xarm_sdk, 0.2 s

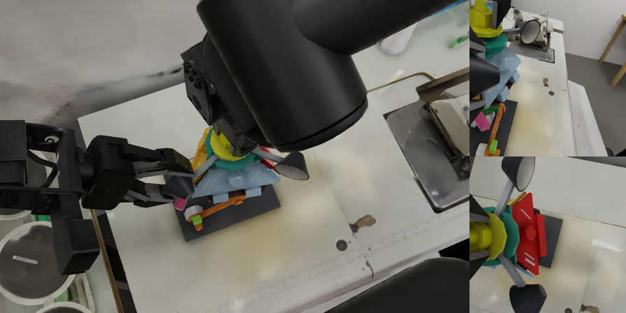R 355 -38 273, 4 3 -100, -98 -22 -4, 30. L 336 57 243, -22 -76 -61, -19 65 -74, 51. Camera 148 47 799, 32 -14 -94, -39 -92 0
right.set_servo_cartesian([355.4, -37.6, 273.0, -177.5, 1.1, -77.5])
right.set_gripper_position(239)
left.set_servo_cartesian([336.5, 57.0, 243.3, -129.6, -16.6, 176.9])
left.set_gripper_position(408)

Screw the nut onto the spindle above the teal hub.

right.set_servo_cartesian([355.6, -38.2, 273.1, -177.4, 1.5, -87.2])
right.set_gripper_position(0)
left.set_servo_cartesian([336.2, 56.9, 243.4, -129.6, -16.7, 176.9])
left.set_gripper_position(85)
